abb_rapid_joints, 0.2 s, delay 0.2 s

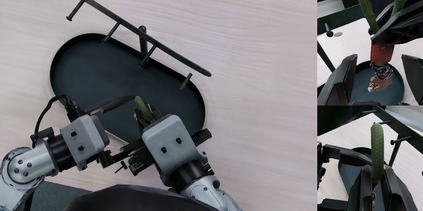R joints -22 -23 50 -38 26 40 -19, 220 61 196, 65 67 -35, 72 -69 0, 9. L joints 13 34 -10 -20 -14 -8 -32, 213 71 166, 64 -74 -21, -77 -63 -10, 54. Camera 114 16 807, 19 5 -98, 25 -97 0
T_ROB_R: MoveAbsJ [-22.3,-22.9,50.1,-38.0,26.0,40.0,-19.2], vmax, fine, tool0;
T_ROB_R: g_MoveTo 9.0;
T_ROB_L: MoveAbsJ [13.4,34.3,-9.9,-19.6,-14.0,-8.3,-31.8], vmax, fine, tool0;
T_ROB_L: g_MoveTo 54.1;

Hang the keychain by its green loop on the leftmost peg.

T_ROB_R: g_MoveTo 0.0;
T_ROB_L: MoveAbsJ [13.1,33.8,-10.3,-19.2,-13.3,-9.0,-31.7], vmax, fine, tool0;
T_ROB_L: g_MoveTo 54.6;
